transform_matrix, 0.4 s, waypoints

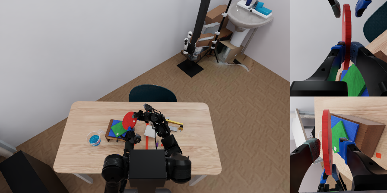R 366 75 251, 28 75 -59, 8 -63 -77, 31. L 297 106 225, 100 2 8, 8 -62 -78, 8. Camera -180 -2 1279, 57 1 -82, 1 -100 -1
right matrix: 0.957 0.078 0.278 0.366 -0.167 -0.635 0.754 0.075 0.236 -0.769 -0.595 0.251; gripper: 0.031
left matrix: -0.033 0.081 0.996 0.297 -0.788 -0.615 0.024 0.106 0.615 -0.784 0.084 0.225; gripper: 0.008

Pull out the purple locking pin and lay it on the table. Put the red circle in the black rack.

right matrix: 0.957 0.092 0.274 0.367 -0.157 -0.630 0.760 0.078 0.242 -0.771 -0.589 0.251; gripper: 0.000
left matrix: -0.031 0.081 0.996 0.296 -0.787 -0.617 0.026 0.106 0.617 -0.783 0.083 0.225; gripper: 0.000
